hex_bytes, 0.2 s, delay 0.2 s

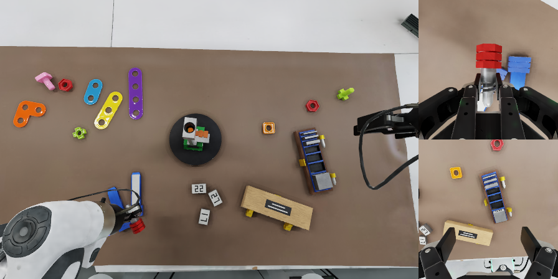R 367 433 84, -1 100 0, 100 1 -8, 88. L -224 669 -132, 12 98 -14, -89 5 -45, 24. Camera 765, 2 99 16, 100 -2 0

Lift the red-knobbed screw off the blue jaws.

8008008008008008000007B76B28D88148427A5FFF
